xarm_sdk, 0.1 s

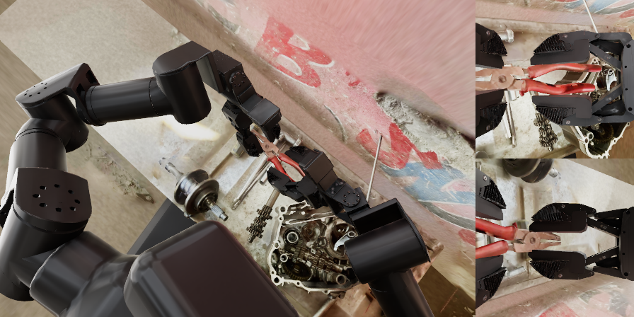R 340 20 177, 12 70 -71, 98 -18 -1, 46. L 355 74 181, -13 -56 -82, -97 23 0, 26. Camera 179 36 1007, 13 9 -99, 56 -83 0
right.set_servo_cartesian([339.8, 19.6, 177.1, -179.5, -44.9, 79.5])
right.set_gripper_position(472)
left.set_servo_cartesian([354.5, 74.3, 180.5, 180.0, -35.0, -103.0])
left.set_gripper_position(270)

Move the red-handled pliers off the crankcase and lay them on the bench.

right.set_gripper_position(47)
left.set_servo_cartesian([354.5, 74.3, 180.5, 180.1, -35.0, -103.1])
left.set_gripper_position(0)
